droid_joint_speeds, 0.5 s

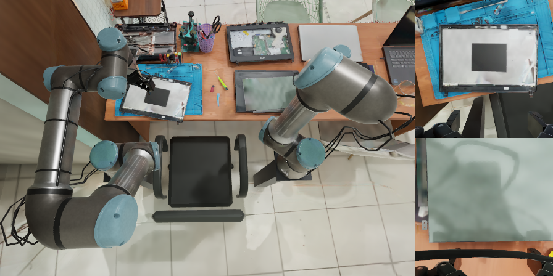R joints 52 -87 139 -142 -90 49, 369 -519 26, 0 0 -100, 100 5 0, 87. L joints -88 -56 -125 -88 90 -166, 261 276 251, 0 0 -100, -21 -98 0, 87. Camera -208 4 1136, 29 0 -96, -1 -100 0

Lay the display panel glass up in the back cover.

[0.08, -0.03, 0.03, 0.00, 0.00, 0.08, 0.00, 0.00, 0.00, 0.00, 0.00, 0.00, 0.00, 0.00]
